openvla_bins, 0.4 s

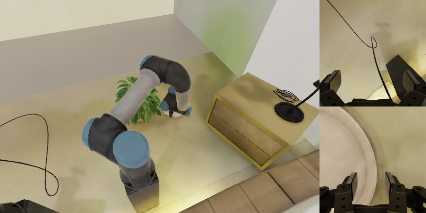R 104 63 1423, 2 64 77, -29 74 -61, 38. L -684 -7 547, 2 66 75, 95 22 -22, 85. Camera 1152, 0 -67 -74

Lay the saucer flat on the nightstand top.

128 137 140 128 128 128 92 128 128 128 128 128 128 255
